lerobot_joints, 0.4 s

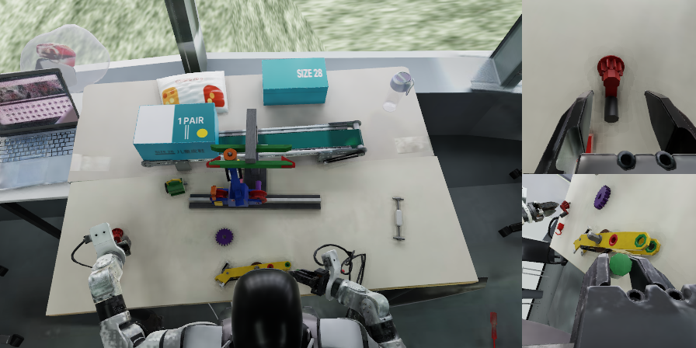R joints 14 -39 -6 -33 80 51 18, 169 -69 54, 41 84 -36, 36 -51 -78, 17. L joints -5 70 27 13 -64 61 2, 274 415 58, 61 22 -76, 35 -94 1, 46. Camera -30 8 1063, 45 0 -90, -3 -100 -2
{"right_j1.pos": 14.1, "right_j2.pos": -39.1, "right_j3.pos": -6.1, "right_j4.pos": -33.1, "right_j5.pos": 79.7, "right_j6.pos": 50.6, "right_j7.pos": 17.8, "right_grip.pos": 20, "left_j1.pos": -5.2, "left_j2.pos": 70.3, "left_j3.pos": 27.3, "left_j4.pos": 12.7, "left_j5.pos": -64.1, "left_j6.pos": 61.2, "left_j7.pos": 1.5, "left_grip.pos": 56}

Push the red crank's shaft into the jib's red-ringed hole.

{"right_j1.pos": 15.7, "right_j2.pos": -39.2, "right_j3.pos": -6.2, "right_j4.pos": -33.2, "right_j5.pos": 78.6, "right_j6.pos": 50.2, "right_j7.pos": 18.4, "right_grip.pos": 0, "left_j1.pos": -4.7, "left_j2.pos": 71.1, "left_j3.pos": 27.8, "left_j4.pos": 13.4, "left_j5.pos": -63.8, "left_j6.pos": 61.0, "left_j7.pos": 1.2, "left_grip.pos": 57}
